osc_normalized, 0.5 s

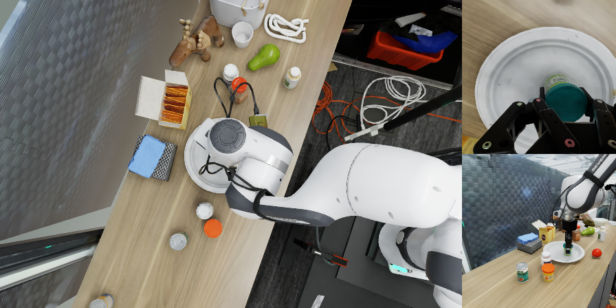R 558 -29 33, -1 0 -100, -50 86 1, 50. Camera 502 80 1040, 6 -12 -99, -93 -38 -1

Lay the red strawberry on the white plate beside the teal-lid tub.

[-0.019, -0.001, 0.050, 0.000, 0.000, 0.000, -0.64]
